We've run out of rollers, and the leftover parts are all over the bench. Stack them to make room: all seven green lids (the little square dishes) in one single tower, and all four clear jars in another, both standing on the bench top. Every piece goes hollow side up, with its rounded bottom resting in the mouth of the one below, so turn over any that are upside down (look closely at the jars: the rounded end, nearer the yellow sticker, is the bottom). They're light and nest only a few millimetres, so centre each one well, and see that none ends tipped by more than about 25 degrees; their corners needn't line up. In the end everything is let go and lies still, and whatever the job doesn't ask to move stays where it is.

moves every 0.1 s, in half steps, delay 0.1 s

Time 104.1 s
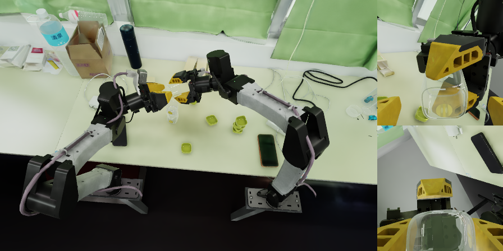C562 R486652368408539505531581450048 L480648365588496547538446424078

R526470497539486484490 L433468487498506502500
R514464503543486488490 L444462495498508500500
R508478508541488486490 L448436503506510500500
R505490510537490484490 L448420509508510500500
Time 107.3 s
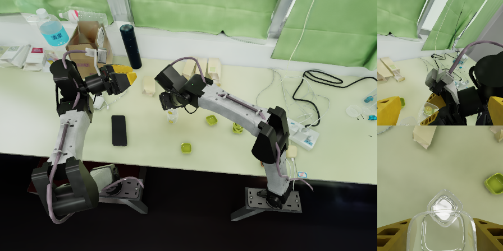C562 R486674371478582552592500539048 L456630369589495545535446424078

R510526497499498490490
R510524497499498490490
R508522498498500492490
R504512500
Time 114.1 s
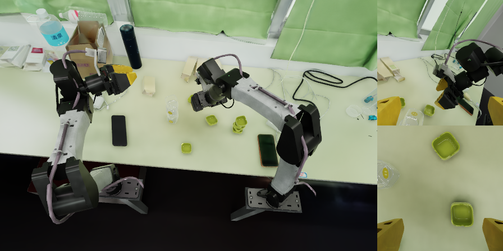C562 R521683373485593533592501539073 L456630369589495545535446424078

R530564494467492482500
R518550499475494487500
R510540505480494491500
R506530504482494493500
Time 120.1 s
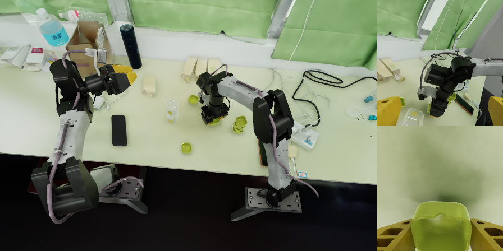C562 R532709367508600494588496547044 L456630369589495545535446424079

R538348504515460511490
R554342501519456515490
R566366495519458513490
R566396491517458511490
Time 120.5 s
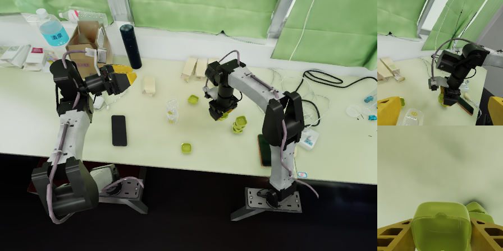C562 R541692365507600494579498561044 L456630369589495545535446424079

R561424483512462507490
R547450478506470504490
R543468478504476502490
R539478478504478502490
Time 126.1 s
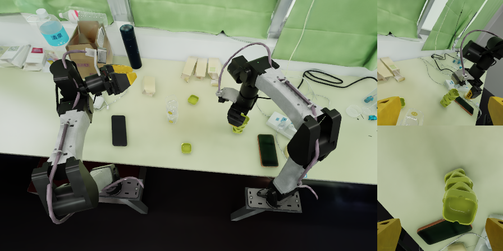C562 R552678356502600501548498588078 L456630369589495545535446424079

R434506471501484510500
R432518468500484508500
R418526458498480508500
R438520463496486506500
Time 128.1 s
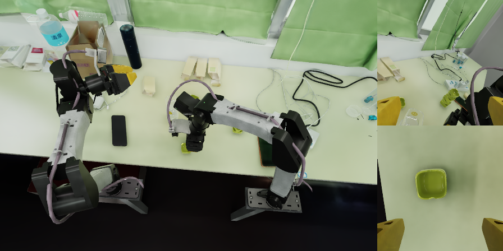C562 R509695340484599506504494600072 L456630369589495545535446424079

R487544483492492496500
R489546481492492494500
R487544481492492494500
R487542481492492494500
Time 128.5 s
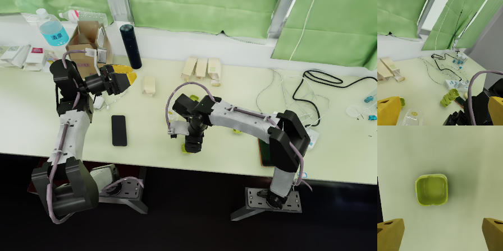C562 R507698340483598506502494600072 L456630369589495545535446424079

R491538482492492496500
R493534482492494496500
R495530482492494494500
R495526484492496494500
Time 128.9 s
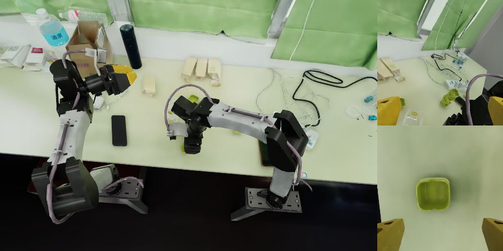C562 R507699339483598506500494600072 L456630369589495545535446424079

R495526484492496494500
R495526484492496494500
R495520486494496496500
R498510492
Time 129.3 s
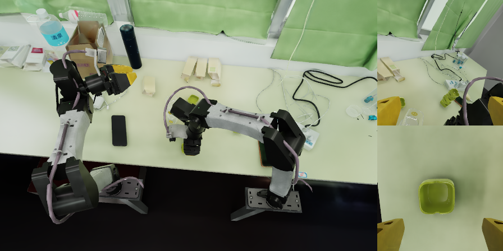C562 R506702338485599504499496600072 L456630369589495545535446424079

R500504496
hold
hold
hold
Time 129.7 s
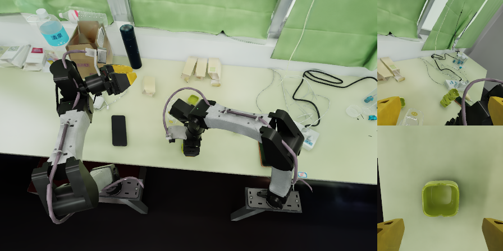C562 R506702337485599503498497600072 L456630369589495545535446424079

R496520500
R492534498
R490540497
R494536496
R494528500500500500500
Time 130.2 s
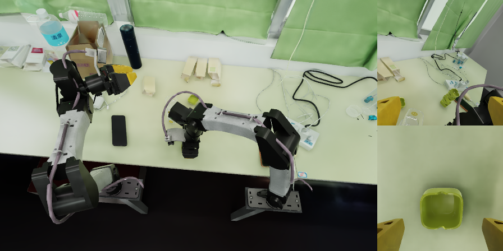C562 R505707337485599502497497600072 L456630369589495545535446424079

R494524500
R496520500
R496518498
R496516500
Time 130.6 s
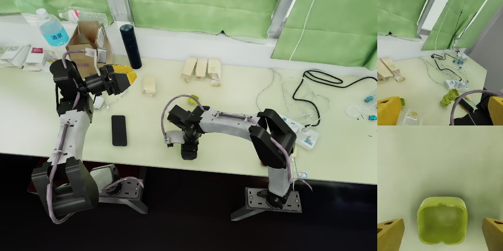C562 R504711337485599502497498600072 L456630369589495545535446424079

R496518500
R498516500
R498512500
R498506500
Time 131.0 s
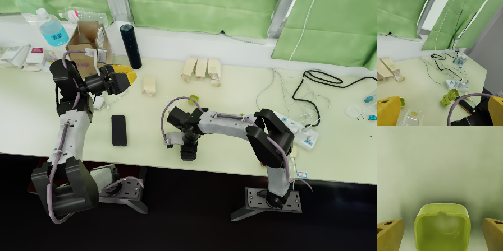C562 R503714337485599502496498600072 L456630369589495545535446424079

hold
hold
hold
hold
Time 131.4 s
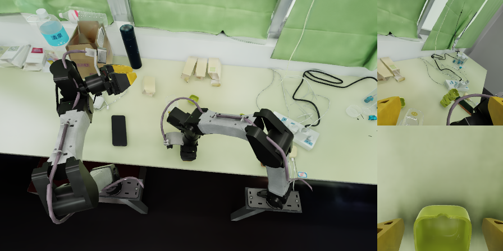C562 R503714337485599502496497600072 L456630369589495545535446424079

hold
hold
R502500500500502500464
R500500500500502500464
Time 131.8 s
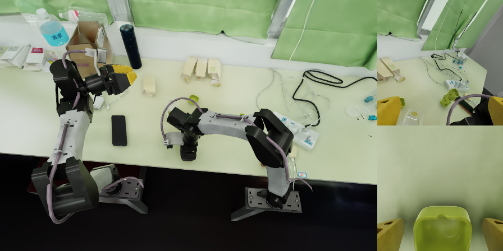C562 R503714337485599502496497600062 L456630369589495545535446424079

R500500500500500500483
R500498500500500500493
R500498500500500500493
R500500500500500500493
R500482500
R500466500
R510438507
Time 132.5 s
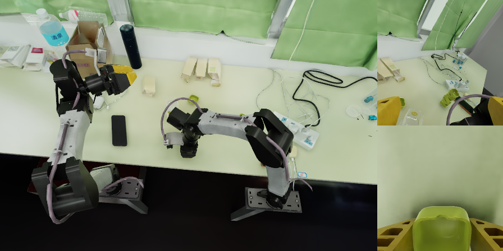C562 R503714337486599502497498600043 L456630369589495545535446424079

R515412519
R534386540507500512490
R555368559511500517490
R576368572513498517490
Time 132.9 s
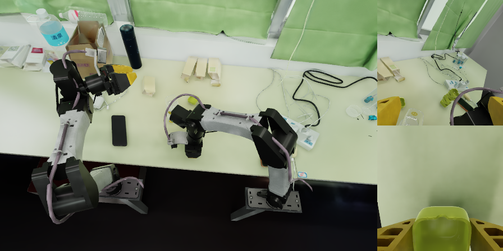C562 R511708336492600497498503600043 L456630369589495545535446424079

R584376572513494517490
R575396562513492515490
R567410553513490513490
R561416547511488513490
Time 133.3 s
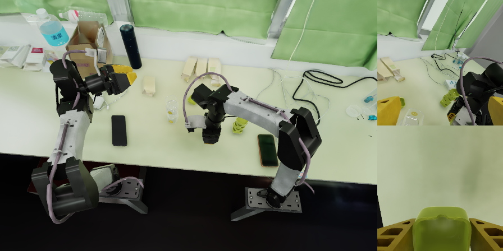C562 R526694344490599498501502600043 L456630369589495545535446424079

R540430536511490513490
R540432538513490513490
R550430537513492511490
R564424545513492511490
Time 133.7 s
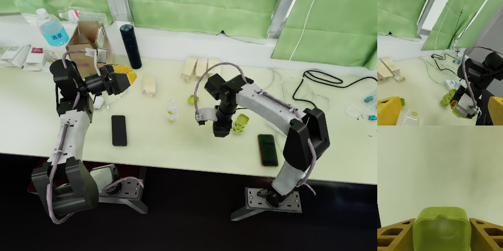C562 R535689349489599496500504600043 L456630369589495545535446424079

R546432540515492511490
R548434538515492511490
R556436535513492509490
R568434540513494509490
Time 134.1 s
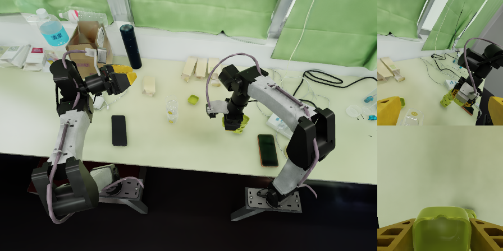C562 R545684353488599496500504600043 L456630369589495545535446424079

R550440535515492509490
R544450532515490509490
R539458526515490509490
R541462526512494507490
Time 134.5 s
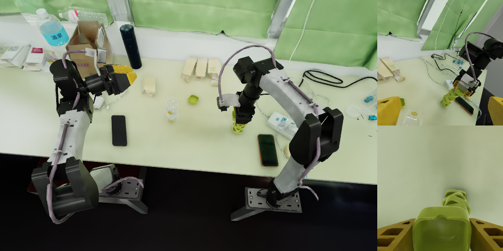C562 R553681358487599497500503600043 L456630369589495545535446424079

R535462522512494505490
R527462521512494505490
R523466519510494505490
R519474515510494505490
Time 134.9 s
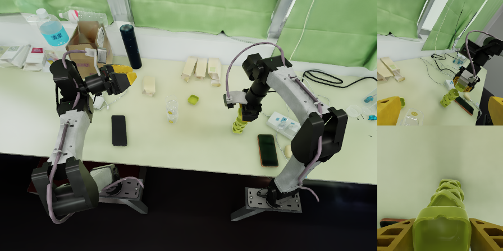C562 R559679360486599498499502600043 L456630369589495545535446424079

R513482513510496505490
R509490512508496506490
R510496507506498504490
R510496505506498504490
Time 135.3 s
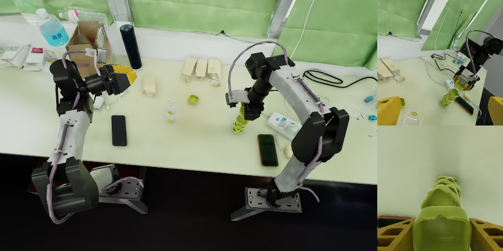C562 R560679361485599499498501600043 L456630369589495545535446424079

R510494501
R510490501
R508488502
R508488502
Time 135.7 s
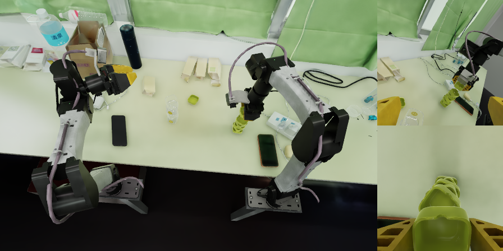C562 R561680362485599499498501600043 L456630369589495545535446424079

R506488502
R504488500
R502490500
R500494498
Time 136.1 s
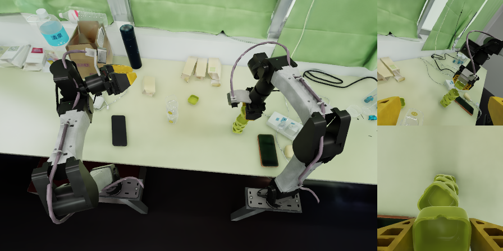C562 R561679362484599500497499600043 L456630369589495545535446424079

hold
hold
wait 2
R496506498
R494514494
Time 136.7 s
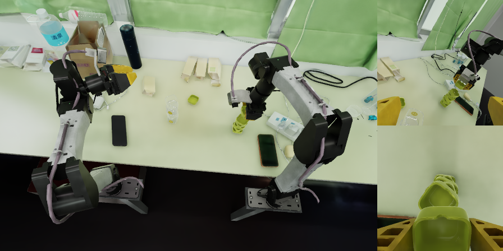C562 R561679362483599501497498600043 L456630369589495545535446424079

R491518490
R491518488
R491518490
R490516493
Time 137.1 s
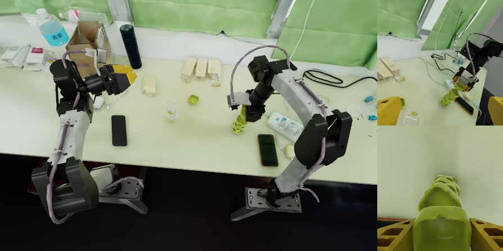C562 R562682361483599502497498600043 L456630369589495545535446424079

R490516493
R490514495
R492514494
R492514494
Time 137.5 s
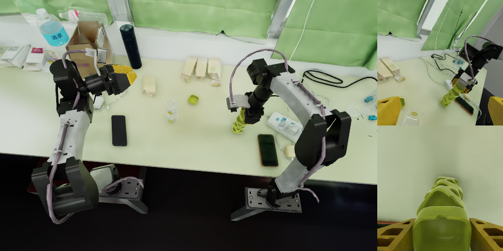C562 R561685361483599501497498600043 L456630369589495545535446424079

R492510494
R492504494
R492500496
R492500496
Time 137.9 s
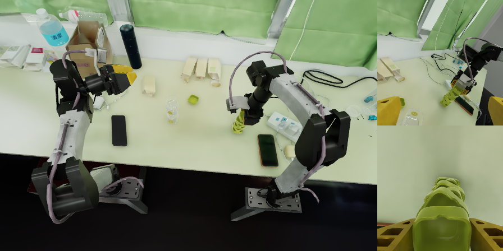C562 R561687360483599501497498600043 L456630369589495545535446424079

R492500496
R494500498
R496500498
hold
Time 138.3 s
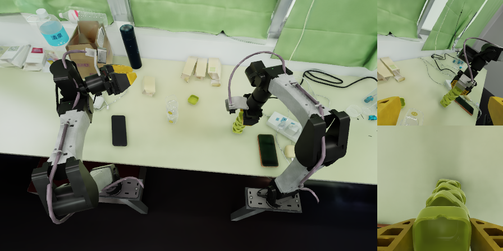C562 R560687360483599501497498600043 L456630369589495545535446424079

hold
hold
hold
R500500502500500500535
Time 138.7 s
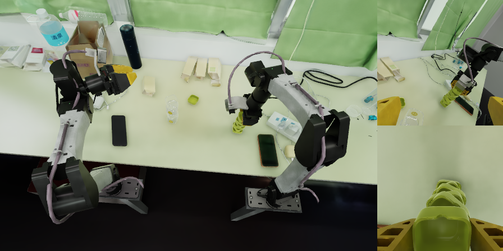C562 R560687360483599501497498600043 L456630369589495545535446424079

R500500500500500500535
R500500500500500500520
hold
hold
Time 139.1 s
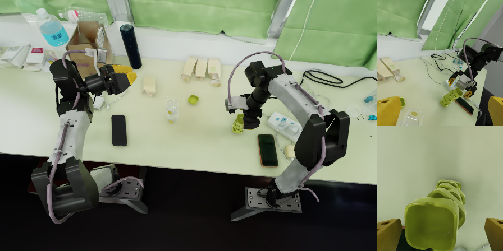C562 R560687360483599501497498600077 L456630369589495545535446424079

hold
R500482502
R500466500
R498440506
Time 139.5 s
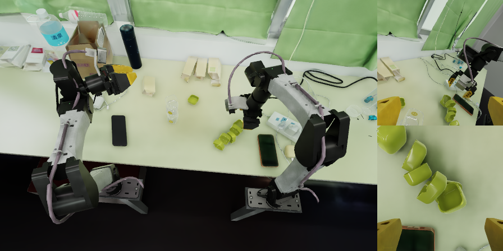C562 R560686359484599500497499600077 L456630369589495545535446424079

R497422512
R476428533508506504500
R456444548506514506500
R441478561502520506500
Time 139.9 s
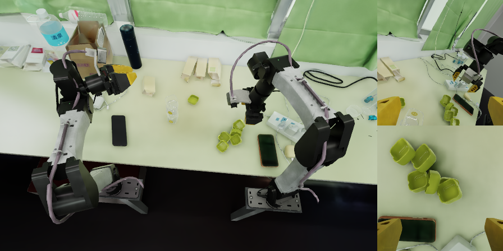C562 R559675361483598503498496600077 L456630369589495545535446424079

R435514561496526506500
R433530562492528506500
R450520549494522506500
R449522551496522506500
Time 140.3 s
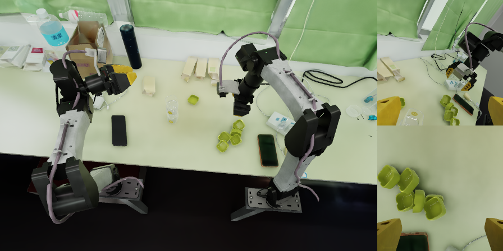C562 R549675369481598505508496600077 L456630369589495545535446424079

R443524555500524508500
R431534564500526508500
R450530545494520506500
R452534547494522506494
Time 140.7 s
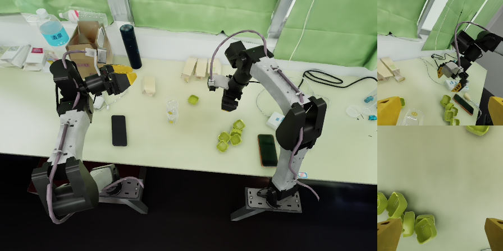C562 R540679376479597509518495598077 L456630369589495545535446424079

R447534553498524506494
R435542561498524508500
R450538543496520504500
R454542544496522504500
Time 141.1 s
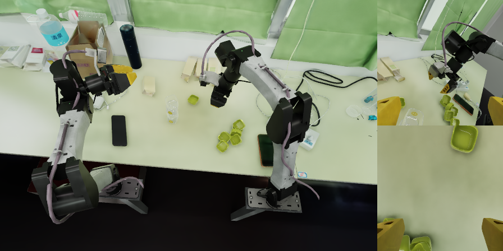C562 R532683383477597511528495596071 L456630369589495545535446424079

R449544551498524506500
R439552561500524506500
R456548542496520504500
R464550536496520502500
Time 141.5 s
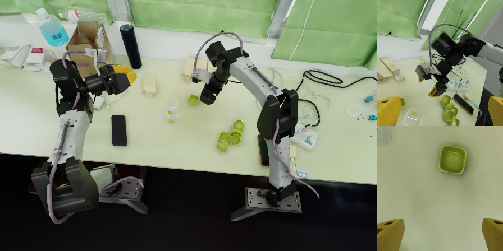C562 R524689389475596514538496592071 L456630369589495545535446424079

R468544538500518502500
R466544540502518502500
R472548534498516500500
R479544529498514500500
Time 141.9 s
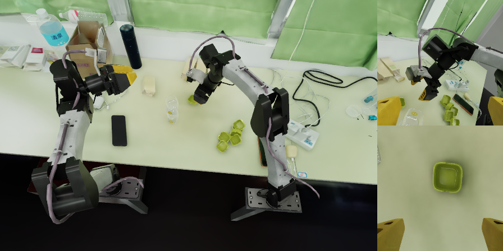C562 R518694393474595517545497589071 L456630369589495545535446424079

R485534527500512500500
R489530523500508500500
R489532519500506498500
R489536519500506498500
